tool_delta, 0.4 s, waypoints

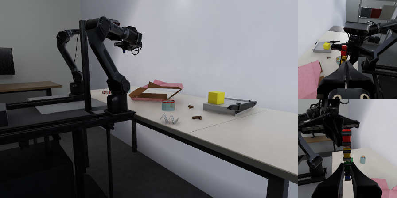R -148 -88 1304, -43 9 90, 90 2 43, 14. L -179 -140 1333, 66 34 -67, -72 0 -70, 0. Camera 271, 0 18 98, 100 1 0

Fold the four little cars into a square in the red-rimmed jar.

R500501499500501501486 L516506495499498499500
